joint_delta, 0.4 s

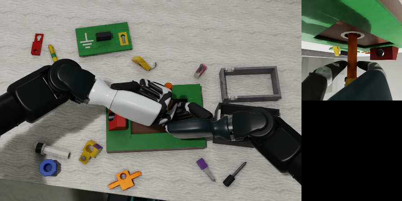R joints -71 -35 86 24 -113 9 -51, 498 2 89, 54 70 -47, -79 61 -2, 16, tips -7 75 199, 0 110 196, -12 80 139, -35 88 135, -57 99 133. L joints -83 38 -88 22 104 7 60, 500 -2 188, 65 -59 -48, -65 -76 5, 30, tips -15 81 184, -7 164 173, 5 111 123, 28 117 119, 51 127 115. Camera 196 -3 1006, 33 5 -94, 14 -99 0

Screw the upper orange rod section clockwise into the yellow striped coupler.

R535465462332488405739484i500500500 L509546501321483442244506i500499500
